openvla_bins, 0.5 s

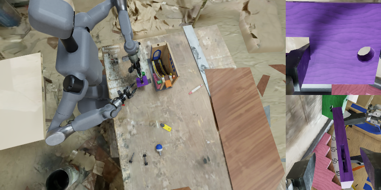R -65 -73 1054, 59 -65 48, -24 -71 -66, 55. L -10 -133 1084, 25 71 66, -13 -65 75, 74. Camera 1088, 1 -26 -96

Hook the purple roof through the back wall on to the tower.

128 128 128 128 128 128 157 127 130 130 128 128 128 95
